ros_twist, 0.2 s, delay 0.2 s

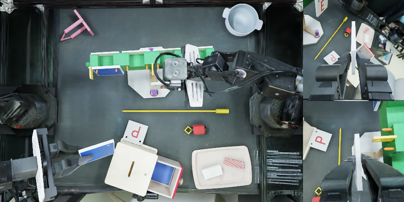R 77 -40 262, -7 68 -73, 100 5 -5, 7. L -103 151 349, 4 -78 -62, -82 -38 43, 7. Camera 4 -9 862, 4 1 -100, 0 -100 -1

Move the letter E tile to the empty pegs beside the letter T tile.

right_twist: {linear: {x: 0.046, y: 0.118, z: 0.002}, angular: {x: 0.06, y: -0.15, z: -0.06}}
right_gripper: {position: 0.000}
left_twist: {linear: {x: 0.000, y: 0.000, z: 0.000}, angular: {x: 0.00, y: 0.00, z: 0.00}}
left_gripper: {position: 0.000}
